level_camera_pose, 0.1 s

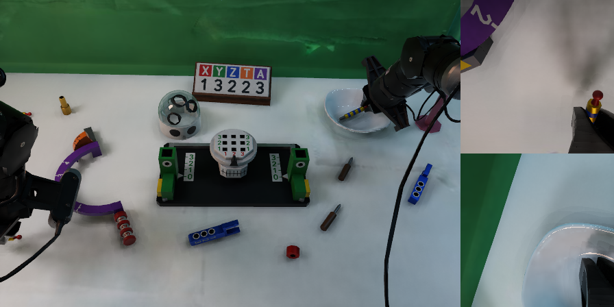R 293 502 585, -1 86 51, 39 47 -79, 6. L -313 498 283, -34 94 -3, 5 -1 -100, 8. Camera 537, 2 75 67, 100 -3 0
R573625396499586551539547421006 L422625321466594497505499400008

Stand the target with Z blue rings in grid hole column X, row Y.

R573625396499586551539547421021 L424623323468595502506504400000
